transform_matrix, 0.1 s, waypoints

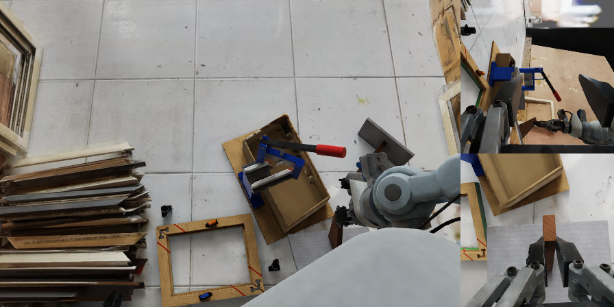R 183 -299 192, 12 7 -99, -38 -92 -11, 12. L 281 192 222, 62 -78 0, 0 0 100, 59. Camera 105 27 1190, 32 -18 -93, -50 -87 0
right matrix: 0.915 -0.385 0.119 0.183 -0.394 -0.917 0.066 -0.299 0.083 -0.107 -0.991 0.192; gripper: 0.012
left matrix: 0.782 0.002 0.624 0.281 0.624 -0.001 -0.782 0.192 -0.001 1.000 -0.002 0.222; gripper: 0.059

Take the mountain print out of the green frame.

right matrix: 0.911 -0.398 0.109 0.169 -0.405 -0.912 0.059 -0.327 0.076 -0.098 -0.992 0.170; gripper: 0.000
left matrix: 0.781 0.003 0.625 0.281 0.625 0.001 -0.781 0.192 -0.003 1.000 -0.002 0.223; gripper: 0.060
